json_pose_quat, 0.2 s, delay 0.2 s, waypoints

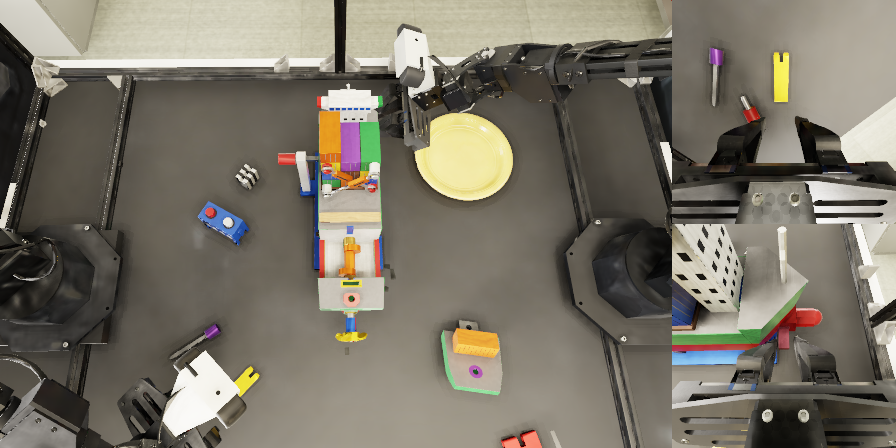R 264 -51 77, 0 77 -64, 100 -1 -1, 22. L -195 200 63, 13 -12 -98, -70 -71 0, 38. Camera -119 9 684, 32 0 -95, -1 -100 -1
{"right": {"position": [0.264, -0.051, 0.077], "rotation": [0.303, -0.644, -0.635, -0.300], "gripper": 0.022}, "left": {"position": [-0.195, 0.200, 0.063], "rotation": [0.034, 0.921, -0.379, 0.082], "gripper": 0.038}}

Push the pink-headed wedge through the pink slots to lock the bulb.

{"right": {"position": [0.262, -0.066, 0.086], "rotation": [0.303, -0.639, -0.640, -0.302], "gripper": 0.023}, "left": {"rotation": [0.031, 0.921, -0.379, 0.085]}}
